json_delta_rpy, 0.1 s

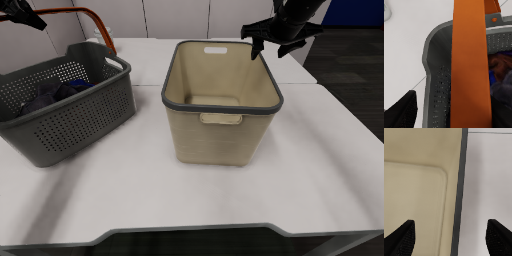R 444 -218 245, 55 -2 -84, -1 -100 1, 59. L 526 358 298, 64 -20 -74, -60 -74 -31, 51. Camera -7 -17 424, 72 -3 -69, -3 -100 1

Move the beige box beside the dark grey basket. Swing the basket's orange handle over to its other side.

{"right": {"grip": 0.60}, "left": {"position": {"x": 6.0, "y": 10.2, "z": -6.9}, "rotation": {"roll": -0.9, "pitch": -0.5, "yaw": -0.3}, "grip": 0.43}}
